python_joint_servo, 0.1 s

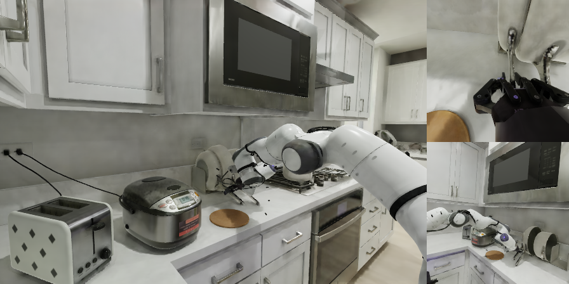R joints -2 54 -15 -72 94 159 83, 873 -197 47, 82 10 -57, 13 -99 1, 30. Camera 1 592 440, 79 -61 -9, -62 -79 1
arm.servo_j([-0.035, 0.951, -0.269, -1.257, 1.640, 2.776, 1.455])
arm.gripper.move(0.030)

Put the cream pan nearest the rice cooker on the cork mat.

arm.servo_j([-0.037, 0.958, -0.273, -1.248, 1.623, 2.769, 1.481])
arm.gripper.move(0.000)
